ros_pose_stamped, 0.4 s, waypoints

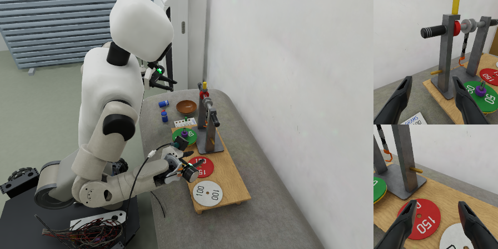R 211 -180 203, 84 47 -28, 49 -87 0, 46. L 216 196 239, 81 -59 -7, -59 -81 0, 46. Camera 41 -712 827, 19 73 -66, 97 -25 0
right_pose: {position: {x: 0.2112, y: -0.1803, z: 0.2034}, orientation: {x: -0.775, y: -0.202, z: -0.580, w: 0.151}}
right_gripper: {position: 0.0456}
left_pose: {position: {x: 0.2164, y: 0.1961, z: 0.2392}, orientation: {x: 0.696, y: -0.226, z: 0.648, w: 0.210}}
left_gripper: {position: 0.0456}

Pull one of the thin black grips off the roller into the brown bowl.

right_pose: {position: {x: 0.2112, y: -0.1803, z: 0.2034}, orientation: {x: -0.774, y: -0.202, z: -0.580, w: 0.151}}
left_pose: {position: {x: 0.2593, y: 0.1814, z: 0.2360}, orientation: {x: 0.634, y: -0.371, z: 0.676, w: 0.056}}
